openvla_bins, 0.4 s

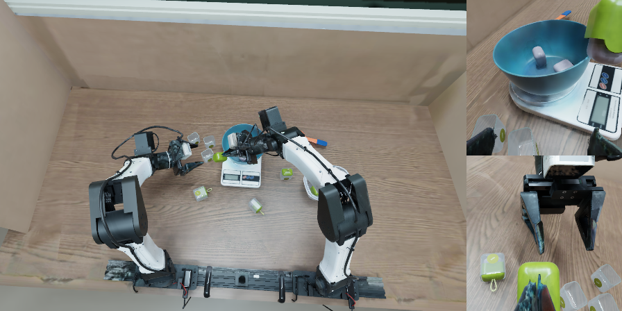R -23 -4 819, -90 27 33, -20 -95 24, 3. L -126 -3 892, 87 -16 46, 32 90 -30, 61. Camera 928, 0 -46 -89

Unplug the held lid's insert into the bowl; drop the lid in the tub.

128 128 128 128 128 128 0 151 141 111 127 131 139 171
